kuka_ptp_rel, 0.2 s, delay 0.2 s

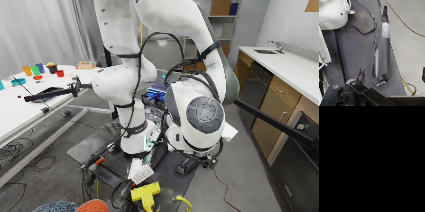R joints 74 -9 2 -163 37 132 64, 17 -296 138, 50 12 -86, -23 -94 -26, 88. Camera -395 -387 588, 73 45 -51, 53 -85 0

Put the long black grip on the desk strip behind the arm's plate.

PTP_REL {A1 0.60, A2 0.73, A3 0.25, A4 -0.12, A5 1.26, A6 0.88, A7 -0.56}
